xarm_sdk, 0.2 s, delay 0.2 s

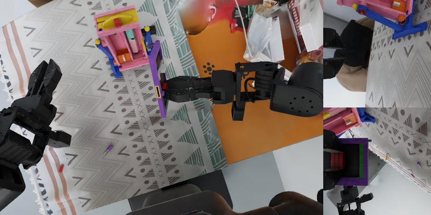R 310 -91 216, 27 94 -22, -58 34 74, 32. L 465 196 230, 80 -23 -55, 13 97 -22, 18. Camera 271 -55 808, -1 -1 -100, -31 -95 1
right.set_servo_cartesian([309.8, -91.3, 216.3, 107.0, 39.7, 174.9])
right.set_gripper_position(250)
left.set_servo_cartesian([465.1, 195.7, 230.4, -158.0, 53.6, -169.7])
left.set_gripper_position(143)

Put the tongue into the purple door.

right.set_servo_cartesian([310.8, -91.2, 217.8, 106.8, 39.8, 174.7])
right.set_gripper_position(1)
left.set_servo_cartesian([432.2, 214.0, 209.4, -163.4, 50.8, -177.4])
left.set_gripper_position(148)
